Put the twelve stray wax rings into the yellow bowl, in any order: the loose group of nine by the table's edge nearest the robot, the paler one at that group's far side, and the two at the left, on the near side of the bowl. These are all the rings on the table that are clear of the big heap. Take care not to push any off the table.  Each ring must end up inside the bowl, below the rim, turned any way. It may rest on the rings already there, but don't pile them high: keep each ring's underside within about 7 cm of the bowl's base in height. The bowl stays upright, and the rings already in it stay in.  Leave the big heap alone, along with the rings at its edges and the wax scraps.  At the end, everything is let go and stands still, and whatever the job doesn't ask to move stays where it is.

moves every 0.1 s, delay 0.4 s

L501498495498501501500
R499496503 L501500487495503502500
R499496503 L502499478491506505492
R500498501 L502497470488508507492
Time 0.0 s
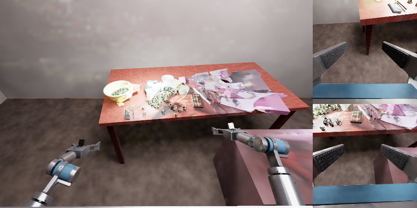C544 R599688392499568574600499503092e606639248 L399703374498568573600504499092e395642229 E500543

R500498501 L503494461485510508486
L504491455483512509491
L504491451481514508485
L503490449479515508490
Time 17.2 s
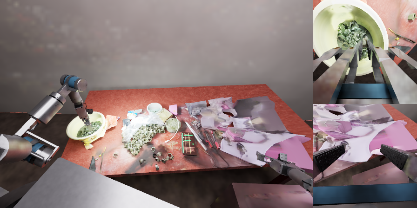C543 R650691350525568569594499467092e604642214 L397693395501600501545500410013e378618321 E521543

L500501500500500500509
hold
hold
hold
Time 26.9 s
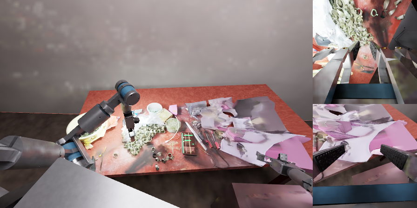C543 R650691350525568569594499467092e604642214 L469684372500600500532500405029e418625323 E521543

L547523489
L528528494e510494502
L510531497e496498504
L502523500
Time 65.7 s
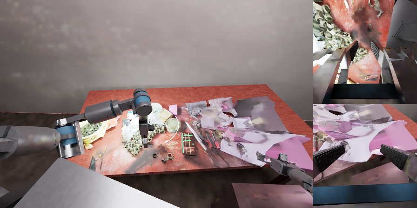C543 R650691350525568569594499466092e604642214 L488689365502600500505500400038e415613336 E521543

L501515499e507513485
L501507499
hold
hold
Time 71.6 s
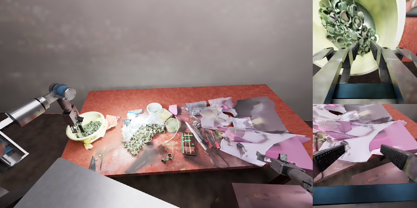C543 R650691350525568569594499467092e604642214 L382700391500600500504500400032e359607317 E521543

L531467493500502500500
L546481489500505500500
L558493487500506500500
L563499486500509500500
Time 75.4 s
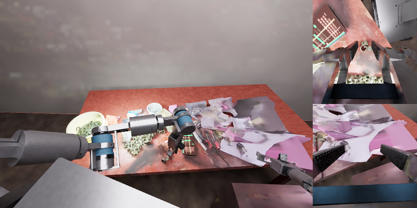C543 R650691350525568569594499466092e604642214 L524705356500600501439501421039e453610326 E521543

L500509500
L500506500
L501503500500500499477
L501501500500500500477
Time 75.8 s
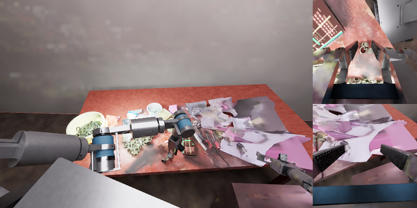C543 R650691350525568569594499466092e604642214 L524710356500600501441501420039e453610324 E521543

L499501500500500500486
L500500499500500500493
L500500500500500500493
L500500500500500500493
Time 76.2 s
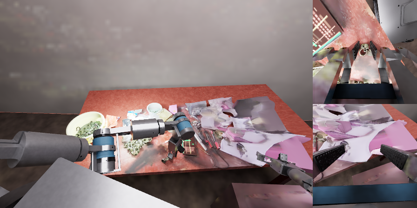C543 R650691350525568569594499466092e604642214 L525712356501600501441501420027e454611324 E521543

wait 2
L500492500
L500483500
L498468500
L497455501
L484455507
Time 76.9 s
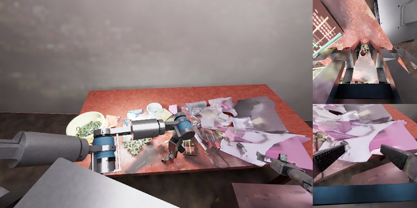C543 R650691350525568569594499466092e604642214 L525711355501600501440501420023e454611324 E521543

L470459513
L454473520
L443485524
L438492525501498500490
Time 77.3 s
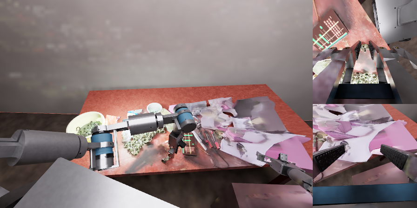C543 R650691350525568569594499466092e604642214 L524697356501600501440501420023e450610327 E521543

L437495526501497501490e451511504
L435497526502496501504e452508501
L436496526502495501500
L436496525502495501490
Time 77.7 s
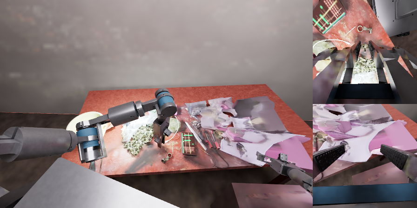C543 R650691350525568569594499466092e604642214 L503686365501600501440502420023e433612333 E521543

L437496525503494501490
L437496525503493501504
L437495525503494500500
L438495525503494500490
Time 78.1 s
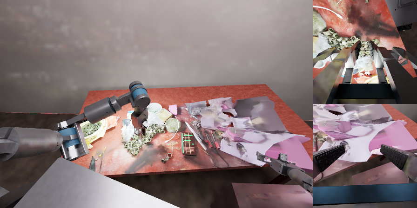C543 R650691350525568569594499466092e604642214 L477684376500600504445504417023e412614335 E521543

L437496525503493501490
L438495525503493500504
L438495525503494500500
L436497526503494501490
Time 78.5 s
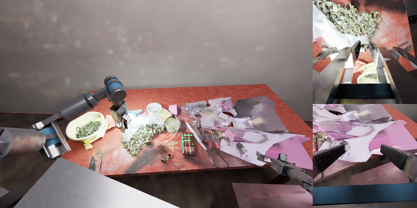C543 R650691350525568569594499466092e604642214 L449682387499600509453508412023e392613333 E521543

L436498525503494501490
L438499525503495500504
L438500525502495500500
L445509522502496500490
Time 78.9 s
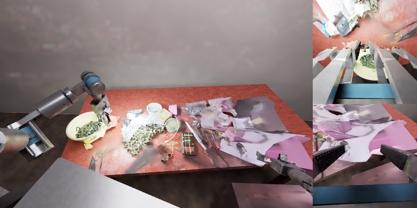C543 R650691350525568569594499466092e604642214 L423680398498599514461512409023e376609329 E521543

L452518520502497500490
L468531514500498500504
L484541510
L494537506500499500490
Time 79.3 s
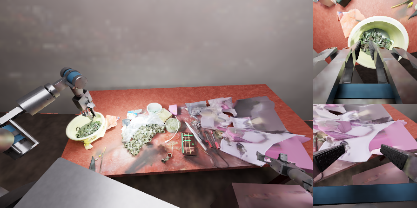C543 R650691350525568569594499466092e604642214 L396680410497598517467515407023e366604326 E521543

L499527503
L500518502500500500504
L500512501
L501506501500500499514
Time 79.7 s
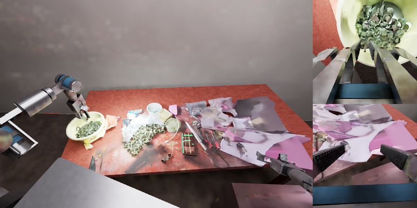C543 R650691350525568569594499467092e604642214 L384693416496598518469516406023e365604325 E521543

L500503500500500500512
L500501499500500500508
hold
hold
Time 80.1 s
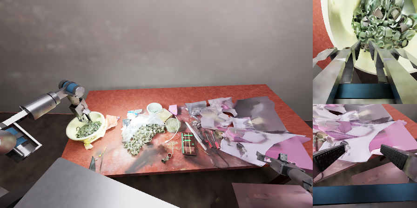C543 R650691350525568569594499466092e604642214 L383701416496598518470516406025e367607325 E521543

hold
hold
L500492499
L500485499
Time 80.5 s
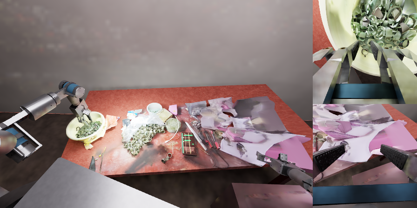C543 R650691350525568569594499466092e604642214 L384702416496598518469516406033e368607325 E521543

L501470497
L503457495
L515459490500499500500
L527465486500498500500
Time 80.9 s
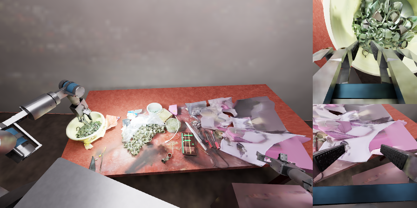C543 R650691350525568569594499466092e604642214 L385700416497598518469516406033e367606325 E521543

L542480481499494499500
L556492478499490498500
L560498476498487497500
L562500476498484497500
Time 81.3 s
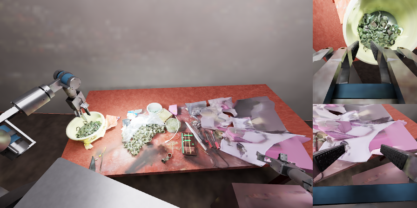C543 R650691350525568569594499466092e604642214 L388683413496598518471516406033e364603325 E521543

L561502477498481497500
L561503477498479496500
L561503477498478496500
L562503477497477496500
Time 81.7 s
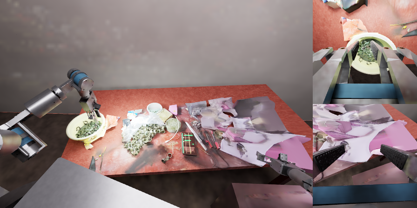C543 R650691350525568569594499466092e604642214 L412680403497599515490515402033e373609327 E521543

L562504477497476497505
L562504476497476497505
L562503476497477497500
L562503477497478498500
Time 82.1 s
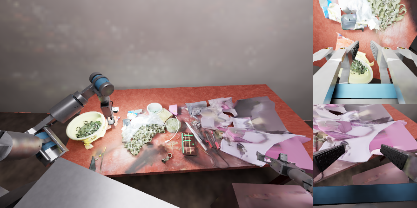C543 R650691350525568569594499466092e604642214 L438681393498599511525511404033e392617328 E521543

L562504476497480499500
L562503476497481499500
L563503476498484498500
L563503476498487499500
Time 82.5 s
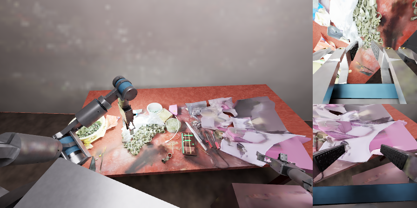C543 R650691350525568569594499466092e604642214 L464683383500600506560505420037e415622327 E521543

L561505476498491500500
L561505476499495500500e534483499
L553513480e524484502
L544523483
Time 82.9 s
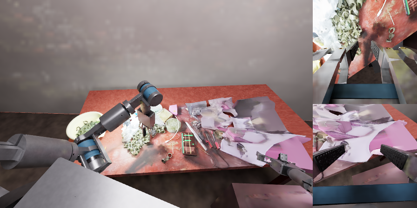C543 R650691350525568569594499466092e604642214 L491685373500600501580501440037e436621323 E521543

L527528490
L511532495
L503524499e493499508
L500515499e490497511
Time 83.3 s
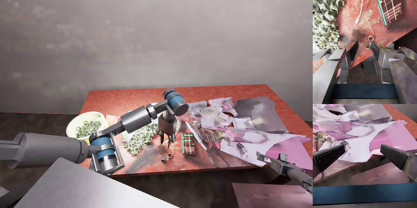C543 R650691350525568569594499466092e604642214 L515690363500600500584500446037e451614322 E521543

L499507500
hold
hold
hold
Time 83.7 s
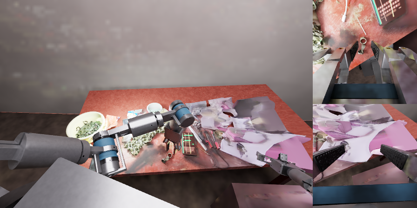C543 R650691350525568569594499466092e604642214 L521701361501600500584499445037e454612321 E521543

L499505501501498499500
L498510502501496499505
L499514501500495500505
L500516501500496500500e498496506
L500516500e497495508
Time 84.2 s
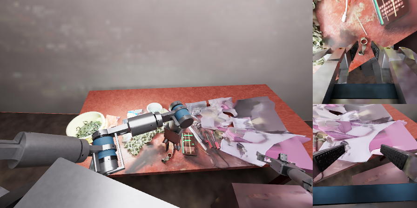C543 R650691350525568569594499466092e604642214 L521702361500600500584500445037e453612323 E521543

L500516499
L499511500
L500507499
L500504500500500500474
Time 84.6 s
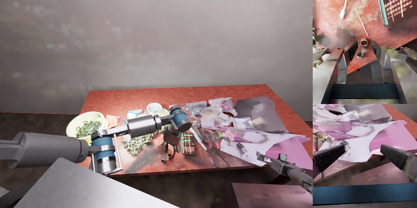C543 R650691350525568569594499466092e604642214 L521708361501600501587499451041e452613323 E521543

L500502500500500500474e498495506
L500500500500500500484e498495506
L500500500500500500494
L500500500500500500494
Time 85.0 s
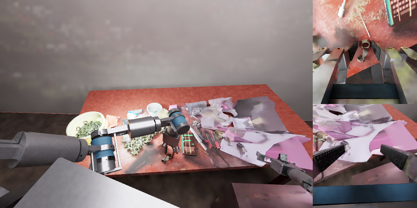C543 R650691350525568569594499466092e604642214 L520712362501600501587499451041e452612324 E521543

L500500500500500500494
L500500500500500500504
hold
L500492500
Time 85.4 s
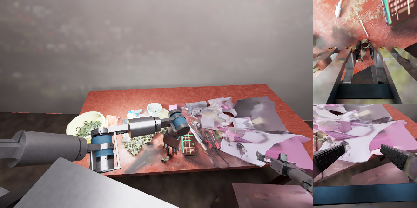C543 R650691350525568569594499466092e604642214 L521713361502600501587499451022e452611325 E521543

L500483500
L499468501
L498455501
L485453506
L472457510
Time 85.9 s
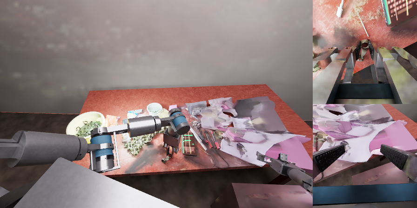C543 R650691350525568569594499466092e604642214 L521711361502600501587499451022e451611325 E521543

L453472516
L441485520
L437491521501501501500
L437494520501502501500
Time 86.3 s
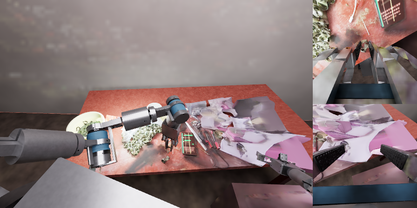C543 R650691350525568569594499466092e604642214 L516693363502600501587499450022e445611329 E521543

L434496522501503501500
L434496522502504501500
L434495522502504501500
L434495521502504501500
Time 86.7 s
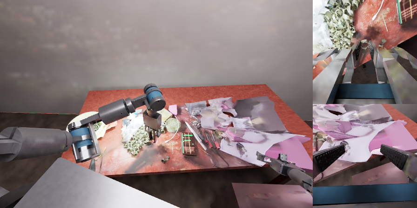C543 R650691350525568569594499466092e604642214 L492685372501600502586500449022e425613334 E521543

L434495522503504502500
L436495521503505502500
L436495520502505501500e457493490
L436495520502505501500e459491488
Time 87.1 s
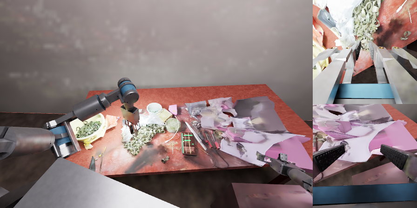C543 R650691350525568569594499466092e604642214 L464683381500600505583502444022e403613335 E521543

L436496520503505502500
L436497521503505502500
L436498521502504502500
L436499520502504501500
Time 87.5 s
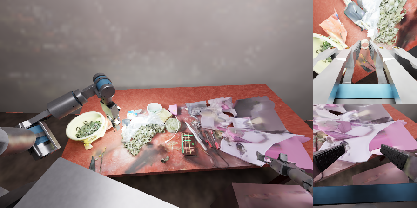C543 R650691350525568569594499467092e604642214 L437681390499600509577506437022e383610332 E521543

L436499520502504501500
L435500520501503502500
L443509519
L451517517501501500500
